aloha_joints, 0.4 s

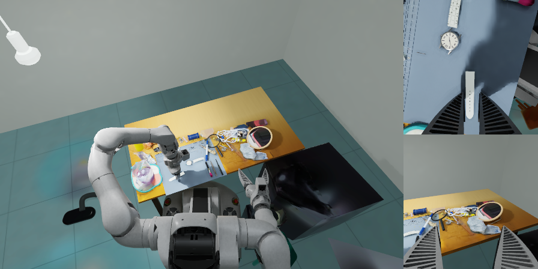R joints -155 -10 17 -167 23 -29 -8, 368 -269 193, 92 0 -39, 0 -100 -1, 119. L joints -20 33 127 -102 -108 60 9, 422 138 19, -2 0 -100, -85 -53 2, 27. Camera -169 -34 1287, 57 2 -82, 0 -100 -2
[-0.345, 0.570, 2.209, -1.784, -1.890, 1.040, 0.162, 0.23, -2.703, -0.183, 0.296, -2.916, 0.401, -0.514, -0.132, 0.99]

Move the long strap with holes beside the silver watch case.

[-0.351, 0.556, 2.235, -1.781, -1.883, 1.013, 0.156, 0.24, -2.703, -0.183, 0.296, -2.916, 0.401, -0.514, -0.132, 0.99]
